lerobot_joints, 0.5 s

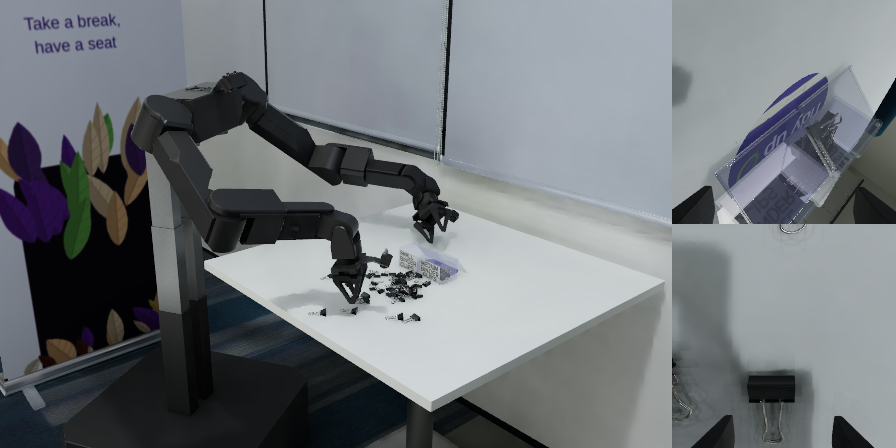R joints -61 34 83 -86 -78 -47 66, 497 -192 50, 15 1 -99, 9 -100 1, 41. L joints 45 -29 -29 49 113 35 -58, 598 264 58, 40 -72 -56, 62 -24 75, 60. Camera 987 -1670 802, -32 88 -34, 94 34 0
{"right_j1.pos": -61.4, "right_j2.pos": 33.9, "right_j3.pos": 83.0, "right_j4.pos": -86.5, "right_j5.pos": -78.1, "right_j6.pos": -47.1, "right_j7.pos": 66.3, "right_grip.pos": 41, "left_j1.pos": 45.0, "left_j2.pos": -29.4, "left_j3.pos": -28.6, "left_j4.pos": 49.4, "left_j5.pos": 113.1, "left_j6.pos": 35.2, "left_j7.pos": -58.1, "left_grip.pos": 60}

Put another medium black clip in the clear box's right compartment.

{"right_j1.pos": -59.3, "right_j2.pos": 32.6, "right_j3.pos": 83.0, "right_j4.pos": -83.2, "right_j5.pos": -78.5, "right_j6.pos": -44.5, "right_j7.pos": 64.5, "right_grip.pos": 41, "left_j1.pos": 45.0, "left_j2.pos": -29.4, "left_j3.pos": -28.6, "left_j4.pos": 49.4, "left_j5.pos": 113.1, "left_j6.pos": 35.2, "left_j7.pos": -58.1, "left_grip.pos": 61}
